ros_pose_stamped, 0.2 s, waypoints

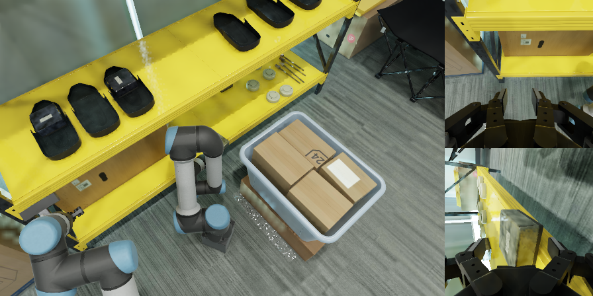R 180 -628 62, -17 -89 -43, 2 43 -90, 85. L 370 72 618, 43 -24 -87, -49 -87 0, 35. Camera -183 142 1503, 19 -48 -86, -93 -38 0
right_pose: {position: {x: 0.1801, y: -0.6277, z: 0.0619}, orientation: {x: -0.055, y: -0.843, z: 0.531, w: 0.068}}
right_gripper: {position: 0.0847}
left_pose: {position: {x: 0.3697, y: 0.0715, z: 0.6183}, orientation: {x: 0.936, y: -0.242, z: 0.249, w: 0.064}}
left_gripper: {position: 0.0349}

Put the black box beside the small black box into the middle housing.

right_pose: {position: {x: 0.1735, y: -0.6169, z: 0.0503}, orientation: {x: -0.062, y: -0.809, z: 0.583, w: 0.048}}
right_gripper: {position: 0.0849}
left_pose: {position: {x: 0.3698, y: 0.0715, z: 0.6185}, orientation: {x: 0.936, y: -0.243, z: 0.249, w: 0.064}}
left_gripper: {position: 0.0353}
